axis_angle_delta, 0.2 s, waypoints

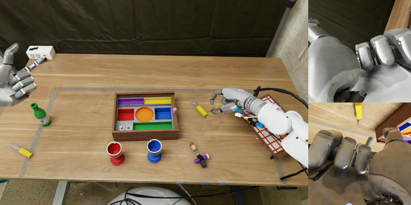R 549 -251 149, 6 43 -90, -99 15 1, 27, tips -63 -146 227, -59 -182 227, -31 -147 129, -10 -149 125, 9 -156 118. L 525 339 442, 53 -75 40, 45 -15 -88, 95, tips -64 112 217, -67 226 217, -20 150 122, 1 151 118, 20 157 110. Camera 26 -13 889, 59 0 -80, -1 -100 0

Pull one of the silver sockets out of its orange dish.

right position: 0.2 -3.8 0.0; rotation: -0.26 -0.15 -0.96 4.0; gripper: 3.2; thumb: 0.0 0.1 0.0; index: 0.0 -0.1 0.0
left rotation: 0.43 -0.90 -0.01 0.1
